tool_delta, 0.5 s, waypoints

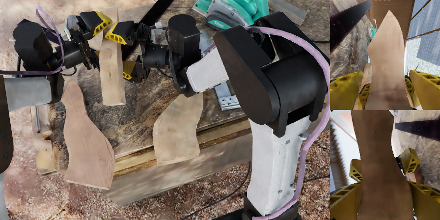R -118 453 412, -98 7 19, 3 98 -19, 83. L -131 456 462, 83 1 55, 0 -100 2, 94. Camera 595, 1 87 48, 100 -1 0

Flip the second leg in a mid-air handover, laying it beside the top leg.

R500500499500501500459 L500505502498502502501
